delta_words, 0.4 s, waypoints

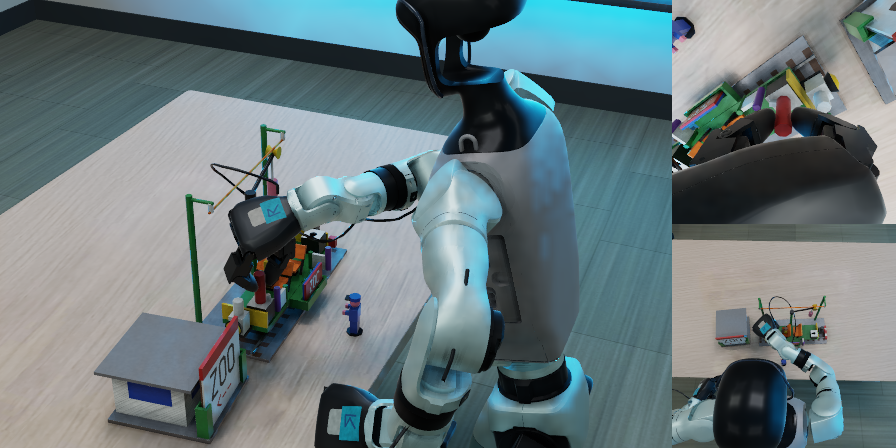R -106 761 1171, -9 98 18, -83 2 -56, 13, tips -10 72 124, -9 92 122, -47 42 56. L 49 800 939, 40 57 72, -87 0 49, 30, tips 11 60 126, 12 98 130, 46 40 54. Camera 861, 0 50 87, 100 0 0

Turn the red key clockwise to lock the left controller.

R right 1 away 3 tipaway 1 cw 12 close 13i500500500m500500500 L right 0 open 6t500500500i500499500m500500500
